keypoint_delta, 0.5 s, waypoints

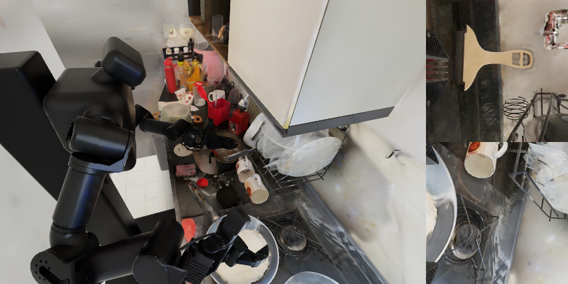R 129 641 278, 65 58 50, 62 -2 -79, 103. L 116 748 811, 94 32 15, 15 0 -99, 25. Camera 837, 0 67 74, 100 0 0

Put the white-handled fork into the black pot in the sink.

L496516498496500524503500476
